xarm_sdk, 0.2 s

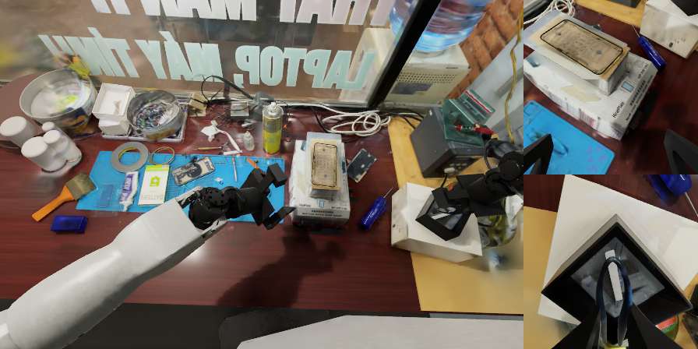R 297 -488 190, -1 1 -100, 99 -12 -1, 20. L 413 -55 224, 22 -79 -57, -96 -27 1, 89. Base. Head -12 62. Camera 170 47 818, 46 -10 -88, -21 -98 0
right.set_servo_cartesian([296.5, -488.3, 189.9, -179.5, -0.5, 83.1])
right.set_gripper_position(186)
left.set_servo_cartesian([413.4, -55.1, 224.3, 179.3, -55.0, -73.8])
left.set_gripper_position(836)
base.move(0.0, 0.0, 0.0)
head.move(-12.3, 62.0)

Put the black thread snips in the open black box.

right.set_servo_cartesian([294.0, -487.0, 185.6, -179.1, -0.5, 83.1])
right.set_gripper_position(0)
left.set_servo_cartesian([413.5, -55.0, 224.1, 179.3, -54.9, -73.8])
left.set_gripper_position(850)
